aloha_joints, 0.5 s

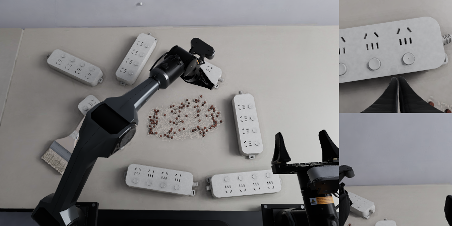R joints 3 1 -1 12 6 -7, 188 -285 250, 100 8 -1, 8 -99 -9, 100. L joints -38 143 -121 0 46 0, 458 -60 59, 35 -28 -89, -62 -78 0, 0. Camera 3 2 875, 36 3 -93, 1 -100 -3
[-0.663, 2.499, -2.116, -0.006, 0.805, -0.004, 0.00, 0.052, 0.025, -0.023, 0.217, 0.101, -0.131, 1.00]

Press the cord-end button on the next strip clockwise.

[-0.681, 2.455, -2.094, -0.011, 0.781, -0.005, 0.00, 0.052, 0.025, -0.023, 0.217, 0.101, -0.131, 1.00]
